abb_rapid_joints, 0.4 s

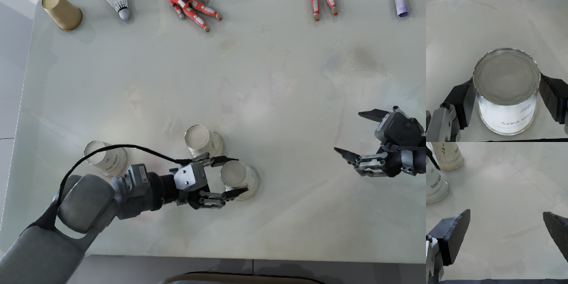R joints -82 29 15 93 30 4 -39, 359 -243 134, 42 67 -61, 85 -53 -1, 75. L joints 79 -72 -8 -96 16 10 43, 296 -38 55, 29 -72 -63, -93 -38 0, 57. Camera 146 -200 851, 26 26 -93, 7 -97 -25
T_ROB_R: MoveAbsJ [-82.3,29.4,15.5,92.8,30.0,4.2,-38.9], vmax, fine, tool0;
T_ROB_R: g_MoveTo 74.7;
T_ROB_L: MoveAbsJ [78.8,-72.0,-7.5,-95.9,15.9,10.2,43.1], vmax, fine, tool0;
T_ROB_L: g_MoveTo 57.3;

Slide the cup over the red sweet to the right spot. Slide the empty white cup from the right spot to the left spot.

T_ROB_R: MoveAbsJ [-86.5,27.8,22.1,86.0,33.2,8.6,-43.0], vmax, fine, tool0;
T_ROB_R: g_MoveTo 75.3;
T_ROB_L: MoveAbsJ [67.1,-81.6,0.9,-86.7,18.1,16.7,39.1], vmax, fine, tool0;
T_ROB_L: g_MoveTo 54.6;
